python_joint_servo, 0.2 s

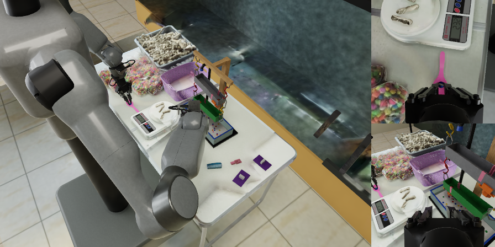R joints -46 30 -23 106 40 -19 -15, 427 -80 199, 40 65 -64, 85 -52 0, 33. L joints 17 -26 71 -89 -22 19 21, 282 301 16, 7 -25 -97, -97 -23 -1, 14. Camera -15 -706 1059, 35 53 -77, 83 -55 0
right.servo_j([-0.798, 0.529, -0.397, 1.849, 0.701, -0.329, -0.265])
right.gripper.move(0.033)
left.servo_j([0.305, -0.461, 1.237, -1.555, -0.391, 0.334, 0.368])
left.gripper.move(0.014)

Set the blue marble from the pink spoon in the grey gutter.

right.servo_j([-0.831, 0.503, -0.387, 1.871, 0.717, -0.304, -0.219])
left.servo_j([0.297, -0.440, 1.235, -1.587, -0.389, 0.350, 0.374])
left.gripper.move(0.007)
